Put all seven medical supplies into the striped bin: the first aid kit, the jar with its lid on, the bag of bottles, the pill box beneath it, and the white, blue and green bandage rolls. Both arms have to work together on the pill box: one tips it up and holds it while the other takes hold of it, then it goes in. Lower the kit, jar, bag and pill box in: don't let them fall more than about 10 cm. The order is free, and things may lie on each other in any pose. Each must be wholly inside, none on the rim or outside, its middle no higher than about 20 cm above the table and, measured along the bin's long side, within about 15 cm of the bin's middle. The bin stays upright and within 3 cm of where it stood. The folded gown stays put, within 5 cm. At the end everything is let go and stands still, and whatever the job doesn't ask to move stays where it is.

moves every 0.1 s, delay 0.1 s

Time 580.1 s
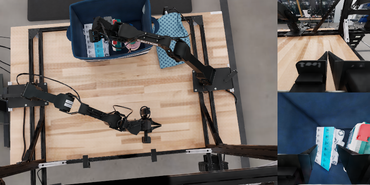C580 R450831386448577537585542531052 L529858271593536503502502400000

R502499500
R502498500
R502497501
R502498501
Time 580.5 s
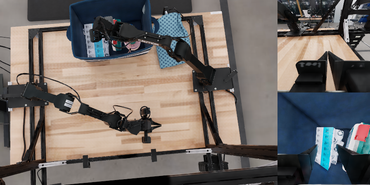C580 R451831386448577537585542531052 L529858271593536503502502400000

R502499499
R503498501
R502499500
R502498500
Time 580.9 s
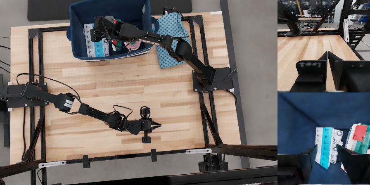C580 R452830386448577537585542531052 L529858271593536503502502400000

R501499500
hold
hold
hold
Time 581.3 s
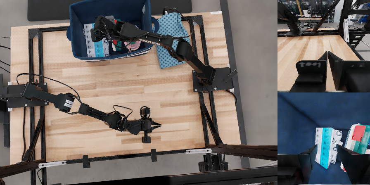C580 R452830386448577537585542531052 L529858271593536503502502400000

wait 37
R505494504500501500500
R516479517500504502500
R532456531501507506500
R549439541502511508500
R565429544503513510500
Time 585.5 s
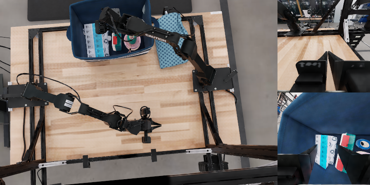C580 R461818395447574541585546526052 L529858271593536503502502400000

R577425540503514511500
R586426533504515511500
R588432523505515510500
R583442512505513509500
